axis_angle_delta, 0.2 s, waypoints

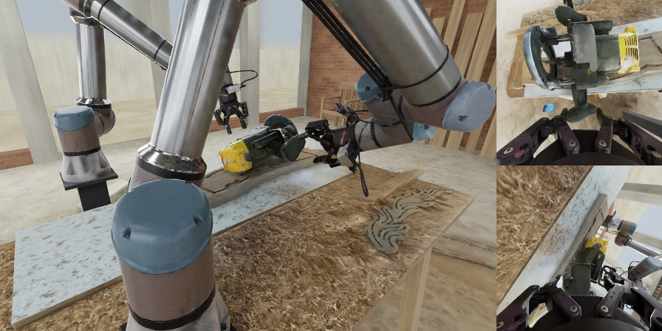R 515 -184 162, -8 92 -39, -51 30 81, 88. L 514 169 157, 15 -24 -96, -98 6 -17, 66. Camera -92 -663 399, 58 73 -36, 78 -63 -1

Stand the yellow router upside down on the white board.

right position: 0.7 2.0 -1.7; rotation: 0.95 -0.06 0.31 4.5
left position: 0.7 -2.2 -1.8; rotation: -0.38 0.33 0.87 7.1; gripper: 6.5
